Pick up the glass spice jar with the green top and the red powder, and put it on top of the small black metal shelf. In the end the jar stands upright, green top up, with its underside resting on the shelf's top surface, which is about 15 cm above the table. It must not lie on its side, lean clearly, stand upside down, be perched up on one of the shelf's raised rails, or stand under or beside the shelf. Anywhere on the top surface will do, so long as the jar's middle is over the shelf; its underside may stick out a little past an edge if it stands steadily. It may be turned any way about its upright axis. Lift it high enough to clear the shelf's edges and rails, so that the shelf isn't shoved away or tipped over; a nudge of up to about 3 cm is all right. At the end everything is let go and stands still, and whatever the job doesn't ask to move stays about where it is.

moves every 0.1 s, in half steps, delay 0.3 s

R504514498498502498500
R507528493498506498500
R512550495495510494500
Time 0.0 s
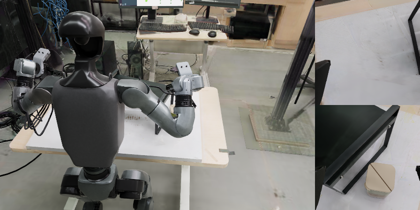C538 R526646463473559576595505530082e526641399 L391648495537559572590498456082e382643430

R514562497495512492500
R508542499497506492500
R506538503497506492500
R507538507495506492500
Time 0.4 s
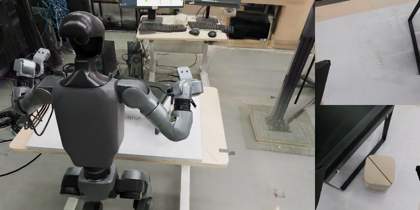C538 R527653462477561576597506525082e523643397 L391648495537559572590498456082e382643430

R505544508495508494500
R505536506496506496500
R502524504e495502494
R500520504498502496500
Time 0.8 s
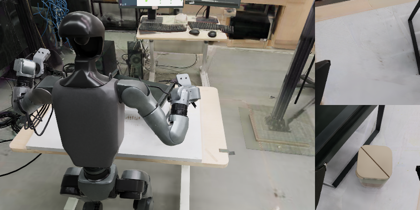C538 R528660462483563575598503520082e520646395 L391648495537559572590498456082e382643430

R494518505
R495514507500500500500
R497514506500502500500
R496512504
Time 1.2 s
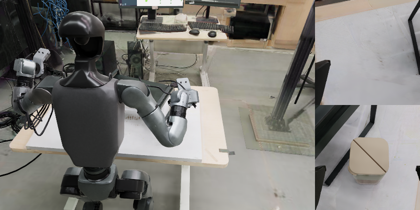C538 R529665463487566574599501517082e518647395 L391648495537559572590498456082e382643430

R497512506500502498500
R499510506
R498506504
hold
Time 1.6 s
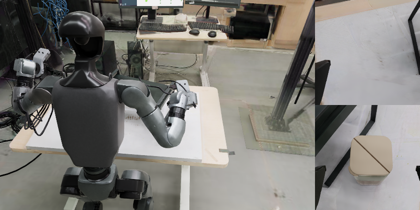C538 R529668463488566574599501515082e517648395 L391648495537559572590498456082e382643430

hold
hold
hold
R499512508
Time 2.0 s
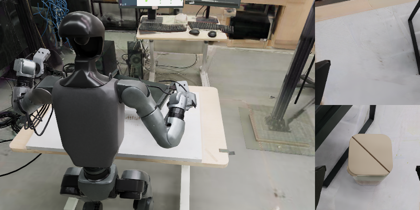C538 R529669464489567574599501514082e516649395 L391648495537559572590498456082e382643430

R497526514
R498546524
R497556528
R498540520
R498538516
R498536518
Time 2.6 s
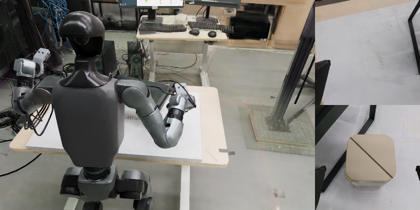C538 R529675467489566574599501514082e515650396 L391648495537559572590498456082e382643430

R496538521
R497524514
R497520510
R497518510
